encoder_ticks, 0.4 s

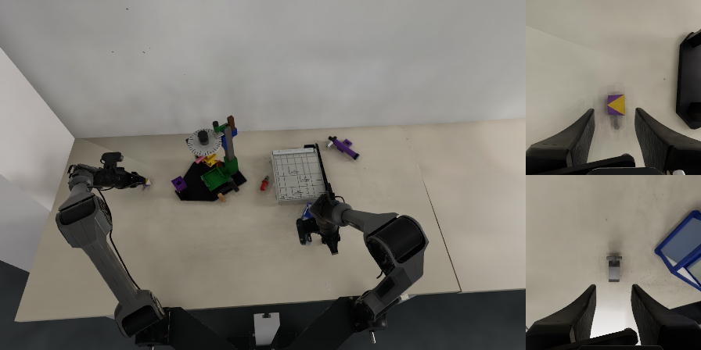R joints 29 96 -43 -18 47 -53, 227 -235 24, 2 -26 -97, 100 7 0, 36. L joints 26 133 -94 -43 53 64, 479 423 15, 40 -39 -83, -23 -92 31, 42. Camera -130 5 992, 53 -3 -85, -6 -100 0
2374,3135,1564,1838,2588,1449,36,2345,3558,980,1557,2649,2781,42

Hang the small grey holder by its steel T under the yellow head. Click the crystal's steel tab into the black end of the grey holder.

2374,3135,1564,1838,2588,1449,35,2356,3564,968,1547,2677,2797,43
